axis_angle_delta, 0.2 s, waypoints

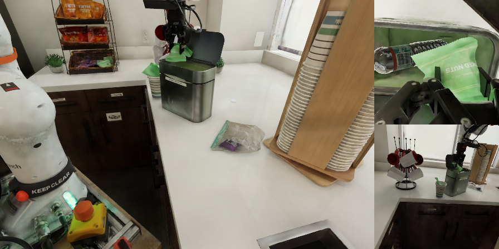R 554 -9 255, 0 0 -100, 4 100 0, 50. Camera -64 -502 406, 69 49 -54, 58 -81 2

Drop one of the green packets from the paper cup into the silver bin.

gripper: 8.9
